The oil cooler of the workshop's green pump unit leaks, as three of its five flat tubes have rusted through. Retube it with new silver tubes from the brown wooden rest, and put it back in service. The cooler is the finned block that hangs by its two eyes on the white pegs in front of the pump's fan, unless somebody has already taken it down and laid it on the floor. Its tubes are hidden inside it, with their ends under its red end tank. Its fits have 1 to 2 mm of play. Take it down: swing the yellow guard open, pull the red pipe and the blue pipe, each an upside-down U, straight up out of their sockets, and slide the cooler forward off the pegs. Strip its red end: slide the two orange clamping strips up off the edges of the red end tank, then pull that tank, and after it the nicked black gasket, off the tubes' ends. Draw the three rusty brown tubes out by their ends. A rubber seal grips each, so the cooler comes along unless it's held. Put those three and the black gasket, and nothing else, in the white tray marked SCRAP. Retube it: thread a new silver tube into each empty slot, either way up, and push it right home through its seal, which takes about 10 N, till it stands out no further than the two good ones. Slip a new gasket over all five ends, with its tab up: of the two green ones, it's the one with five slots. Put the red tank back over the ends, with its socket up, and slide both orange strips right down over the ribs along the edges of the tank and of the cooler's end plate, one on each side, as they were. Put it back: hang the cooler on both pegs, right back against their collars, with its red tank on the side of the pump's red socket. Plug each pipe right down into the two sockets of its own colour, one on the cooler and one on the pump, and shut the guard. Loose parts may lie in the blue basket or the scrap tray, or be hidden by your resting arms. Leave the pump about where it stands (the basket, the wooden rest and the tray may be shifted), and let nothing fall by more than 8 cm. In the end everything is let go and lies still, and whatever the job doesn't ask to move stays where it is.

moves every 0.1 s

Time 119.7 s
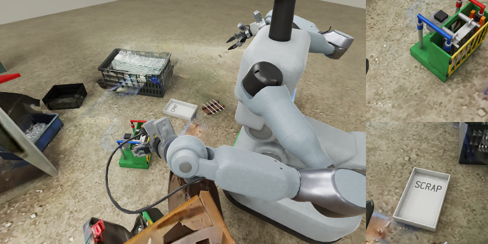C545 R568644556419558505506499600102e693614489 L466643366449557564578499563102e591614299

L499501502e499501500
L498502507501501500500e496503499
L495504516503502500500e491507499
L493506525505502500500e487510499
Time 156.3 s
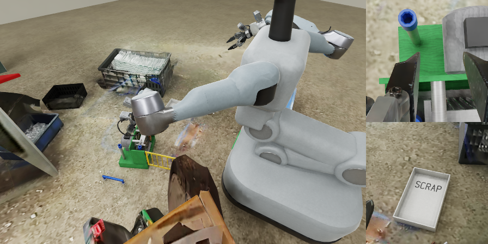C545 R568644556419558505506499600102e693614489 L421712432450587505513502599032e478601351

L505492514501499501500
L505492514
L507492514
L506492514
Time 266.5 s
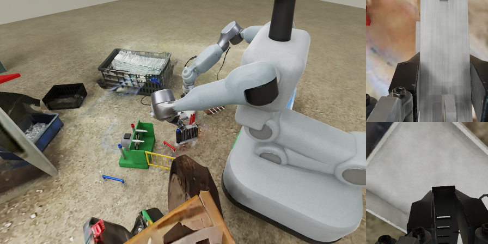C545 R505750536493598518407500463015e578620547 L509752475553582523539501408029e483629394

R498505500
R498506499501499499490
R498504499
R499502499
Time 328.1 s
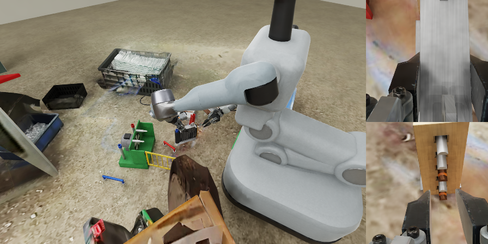C545 R535755486425558468462501592020e648643531 L507753475552582523539501408029e483629394

L506500500
L506500500
L506500500
L506500500
R496505499 L506500500
R492509497 L506500500
R490511496 L506500500
R490512496 L506500500
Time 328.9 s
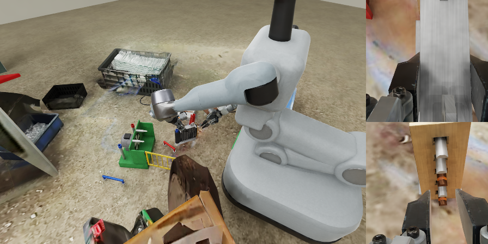C545 R532757485424557468462501593020e646646530 L507753475552582523539501408029e483629394

R495509498 L506500500
R494508498 L506500500
R492510497 L506500500
R488511495 L506500500
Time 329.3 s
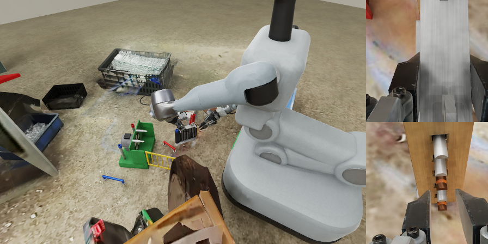C545 R528761484424557468462501593020e643649527 L507753475552582523539501408029e483629394

R493508497 L506500500
R492506497 L506500500
R490506495 L506500500
R491503494 L506500500
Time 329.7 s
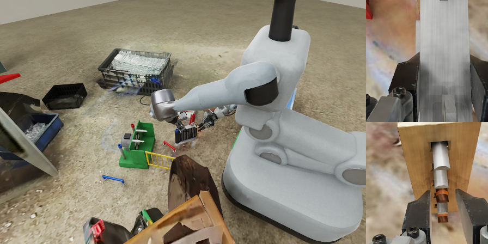C545 R525763483424557469462501593020e641652526 L507753475552582523539501408029e483629394

R497502497501500500480 L506500500
R500502499501500500480 L506500500
R500502498500500500489 L506500500
R500501499500500500493 L506500500
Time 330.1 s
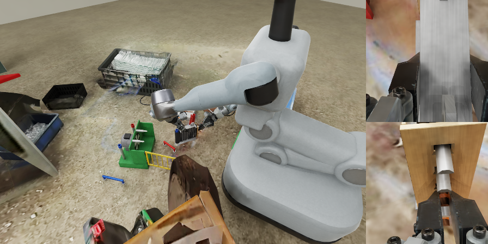C545 R524763483424558469462500593008e641653526 L507753475552582523539502408029e483629394

R500501499500500500493 L506500500
R500501499500500500493 L506500500
R505501501 L506500500
R511501503 L506500500
R513502505 L506500500
R515503506 L506500500
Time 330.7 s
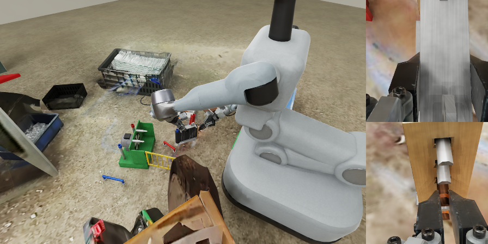C545 R527763483424557469462500593008e642651526 L508753475552582523539501408029e483629394

R516503507 L504500500
R517503507 L502500499
R516503507
R516503507e503491507
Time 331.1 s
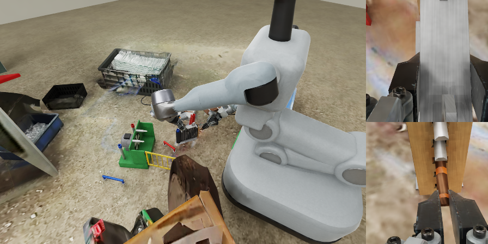C545 R532763485424557469462500593008e644649527 L509753475552582523539501408029e483629394

R515501507e502491507
R515501507
R514501507
R515501506
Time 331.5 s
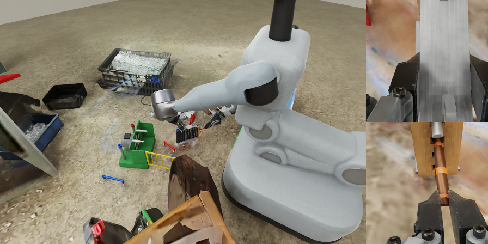C545 R538763488424557469462500593008e646646529 L509753475552582523539501408029e483629394

R515501506
R515502506
R514501506
R515502506
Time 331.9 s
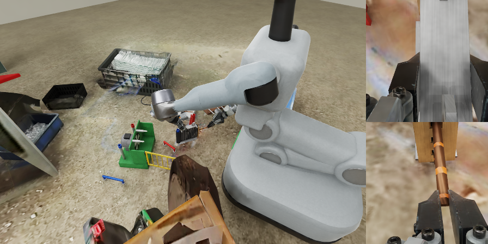C545 R543763489424557469462500593008e648644530 L509753475552582523539501408029e483629394

R515502506
R516502506
R516502507
R516502507
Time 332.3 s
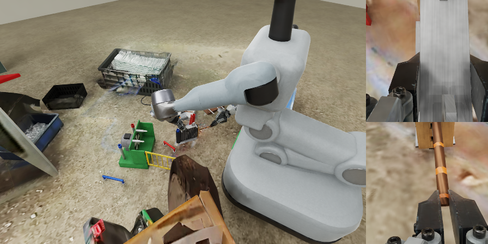C545 R549763492424557469462500593008e650641531 L509753475552582523539501408029e483629394

R516502506
R516502506
R514502506
R509502504
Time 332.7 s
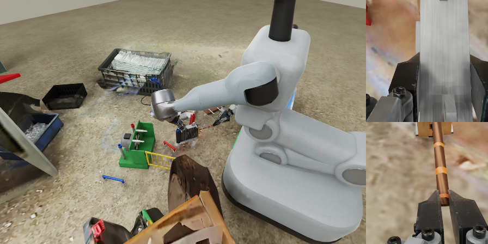C545 R554763494424557469462500593008e651639532 L509753475552582523539501408029e483629394

R508500504
R509497504
R510497504
R507496503
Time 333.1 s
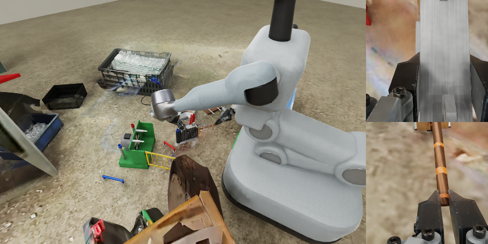C545 R557762496424558469462500593008e653637532 L509753475552582523539501408029e483629394

R507496501
R506497501
R506498501
R505497501
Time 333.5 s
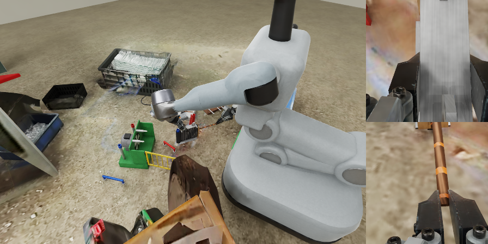C545 R559761496424557469462500593008e653635533 L509753475552582523539501408029e483629394

R505498501
R504498501
R505498501
R505498501
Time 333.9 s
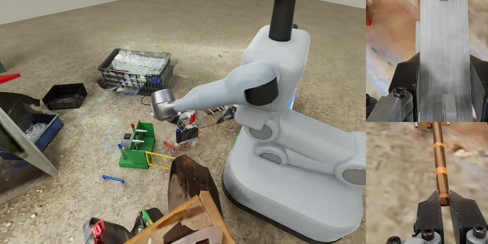C545 R561760497424557469462500593008e654634534 L509753475552582523539501408029e483629394

R505498501
R505497501e507497497
R505498501e507497497
R504498500
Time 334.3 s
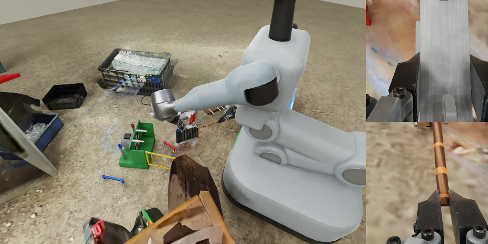C545 R563759498424558469463500593008e656633533 L509753475552582523539501408029e483629394

R504498500
R503498501
R502499500
hold
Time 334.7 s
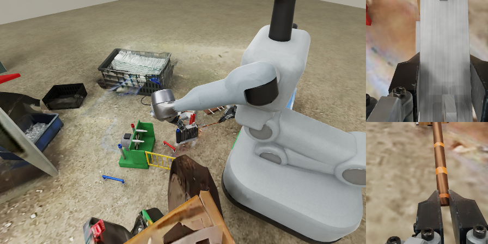C545 R564759498424558469463500593008e656632534 L509753475552582523539501408029e483629394

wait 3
R499499506500500499493
R498499512500502499493
R495500516
R495500516500503499493
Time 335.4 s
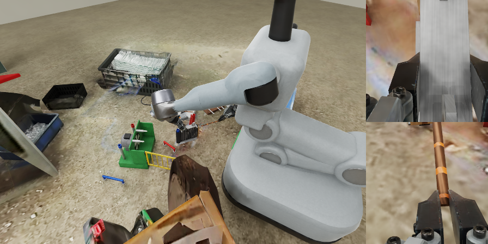C545 R563758502424558471465501594008e656631534 L509753475552582523539501408029e483629394

R496500518501503499493
R497500516501503499493
R496501516
R497501512500502499493
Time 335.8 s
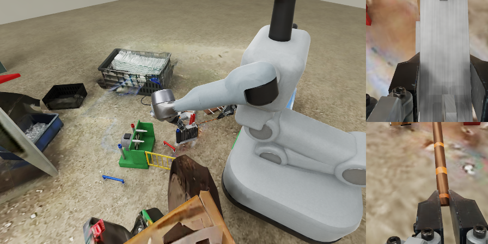C545 R562758507424559474468501595008e656630535 L509753475552582523539501408029e483629394

R496500514
R496500514500502499493
R495500517501503499493e503501498
R495501517501503499493e503501497
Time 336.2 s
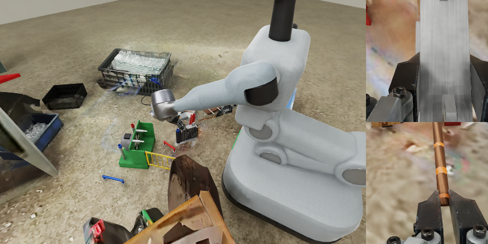C545 R560758513424560477471501596008e656630535 L509753475552582523539501408029e483629394

R496501515500503499493
R496501514500503499493
R495501515500503499493
R496501512
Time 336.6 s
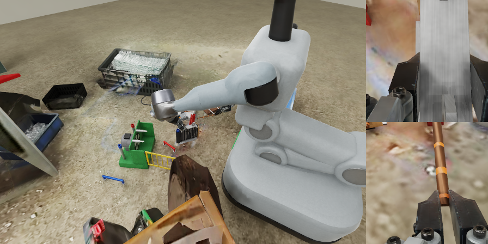C545 R559758518423561479475502597008e656630535 L509753475552582523539501408029e483629394

R495500513501502499493
R494500514501503499493
R491499515500503500493
R491500515500503499493
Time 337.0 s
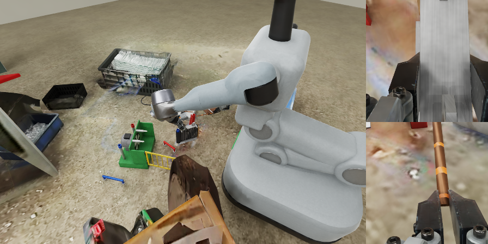C545 R557758523423562482479502598008e655630535 L509753475552582523539501408029e483629394

R492501515501503499493
R491499514500503500493
R492500515500504499493
R494500511
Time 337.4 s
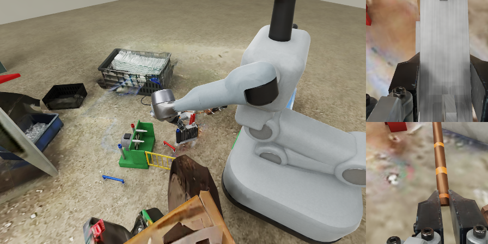C545 R554758528423563486483502599008e654630536 L509753475552582523539501408029e483629394

R492500509500502500493
R489500510500502499493
R487500512500503499493
R487499511500503500493
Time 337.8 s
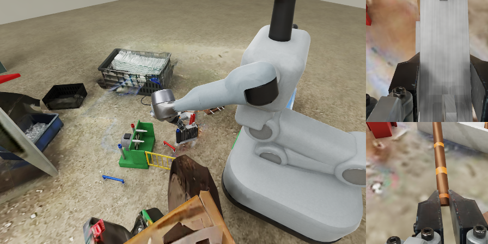C545 R551758532424564488486502599008e654631536 L509753475552582523539501408029e483629394

R488500509500503500493
R488500511500503499493
R487499512500503499493
R490499509
